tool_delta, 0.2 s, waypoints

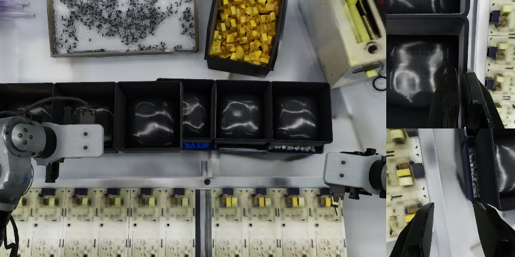R 241 740 108, -43 88 20, 17 -13 98, 36. L -191 694 140, 39 92 9, 1 9 -100, 3. Camera 886, -1 97 25, 100 1 0

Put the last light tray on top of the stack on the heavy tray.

R480497484497505502501 L609487546502498499497
